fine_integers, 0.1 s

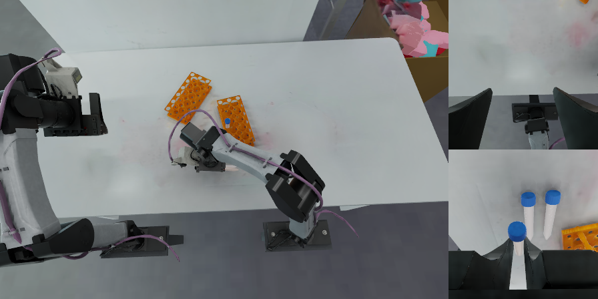R 234 -16 63, 2 12 -99, 100 -6 1, 13. L 280 326 314, 48 1 -88, -2 -100 -2, 87. Camera -5 -40 852, 36 0 -93, -4 -100 -2
23423,-1580,6257,-22351,-20990,-1440,1350,28012,32608,31445,-30325,353,-7693,8700

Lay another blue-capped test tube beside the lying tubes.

23222,-827,5419,-22738,-21759,-453,0,28029,32609,31471,-30318,361,-7716,8700
